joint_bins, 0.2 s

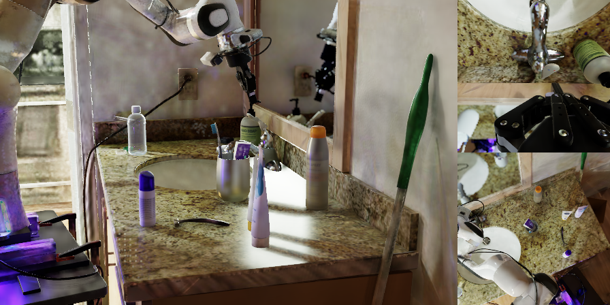R joints 10 30 2 -87 -14 133 31, 759 127 201, 32 -9 -94, 22 97 -1, 1. Camera -118 -1457 450, 44 87 -22, 89 -45 0

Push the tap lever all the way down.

129 128 127 121 127 135 130 3
